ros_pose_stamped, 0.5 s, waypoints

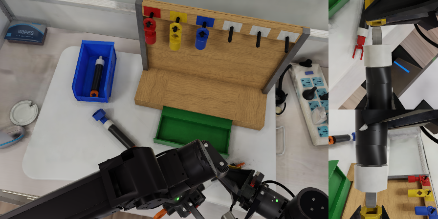R 274 -92 188, 40 90 -16, 23 7 97, 19. L 212 -30 205, 9 -33 -94, -65 -73 19, 24. Camera 120 1 817, 40 8 -91, 19 -98 0
right_pose: {position: {x: 0.2738, y: -0.0921, z: 0.1883}, orientation: {x: 0.225, y: 0.727, z: 0.644, w: 0.078}}
right_gripper: {position: 0.0186}
left_pose: {position: {x: 0.2124, y: -0.0299, z: 0.2048}, orientation: {x: 0.925, y: -0.339, z: 0.102, w: 0.141}}
left_gripper: {position: 0.0241}

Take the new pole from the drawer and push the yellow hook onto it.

right_pose: {position: {x: 0.2678, y: -0.0889, z: 0.1872}, orientation: {x: 0.233, y: 0.723, z: 0.645, w: 0.077}}
right_gripper: {position: 0.0000}
left_pose: {position: {x: 0.2124, y: -0.0299, z: 0.2050}, orientation: {x: 0.925, y: -0.339, z: 0.102, w: 0.141}}
left_gripper: {position: 0.0000}
